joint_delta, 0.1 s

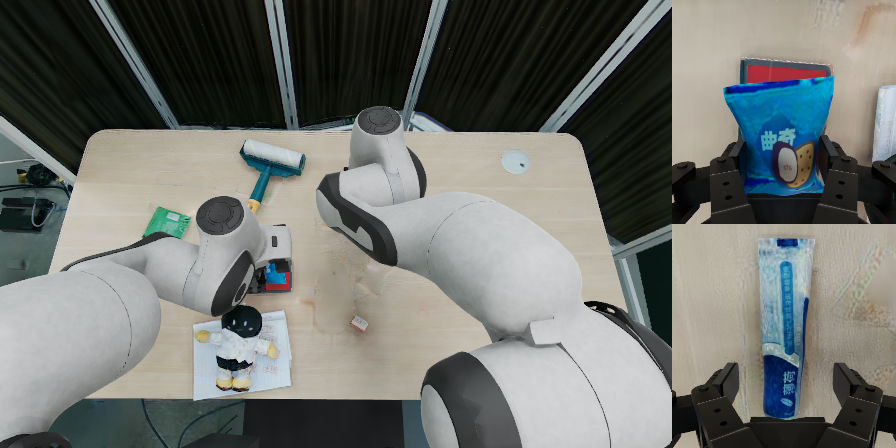R joints 8 35 10 -102 -8 135 68, 628 -69 81, -2 -1 -100, -100 3 2, 68. L joints 0 13 -10 -144 5 156 19, 459 158 66, 0 -1 -100, -98 -19 0, 47. Camera 253 -22 905, 37 2 -93, 7 -100 1

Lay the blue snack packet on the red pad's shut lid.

R506548493512492546505499 L497514504505507508494460
